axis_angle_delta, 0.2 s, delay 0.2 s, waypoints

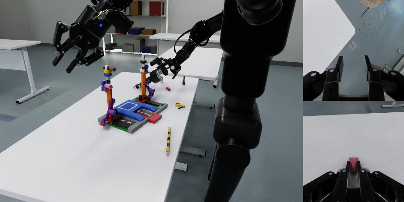R 573 -239 17, 84 1 -54, 1 -100 0, 15. L 452 472 327, 53 39 -75, 39 67 63, 37. Camera 28 912 470, 34 -85 -40, -93 -37 0

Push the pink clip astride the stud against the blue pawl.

right position: -3.9 -1.1 7.6; rotation: -0.46 0.09 0.88 0.3; gripper: 0.0
left position: -0.1 0.1 0.0; rotation: -0.56 0.21 -0.80 0.1; gripper: 3.8
